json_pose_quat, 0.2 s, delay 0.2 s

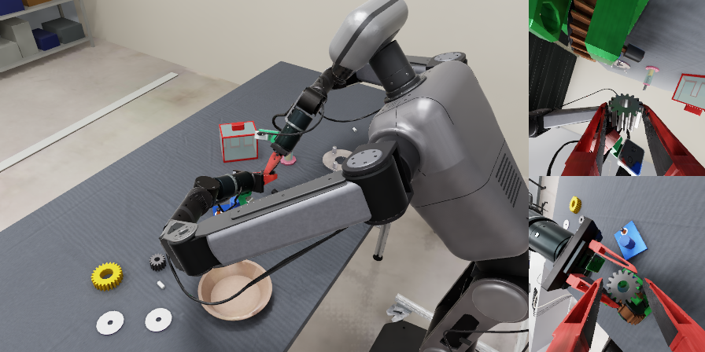R 369 -6 157, 26 57 -78, 29 -82 -50, 56. L 371 8 147, -19 -93 -32, 95 -9 -30, 42. Camera -140 808 906, 42 -66 -63, -84 -54 0
{"right": {"position": [0.369, -0.006, 0.157], "rotation": [0.284, -0.938, -0.102, -0.171], "gripper": 0.056}, "left": {"position": [0.371, 0.008, 0.147], "rotation": [0.289, 0.539, 0.608, -0.506], "gripper": 0.042}}

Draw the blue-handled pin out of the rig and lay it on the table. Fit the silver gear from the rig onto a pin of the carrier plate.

{"right": {"position": [0.369, -0.001, 0.152], "rotation": [0.284, -0.938, -0.103, -0.170], "gripper": 0.058}, "left": {"position": [0.370, 0.008, 0.148], "gripper": 0.000}}
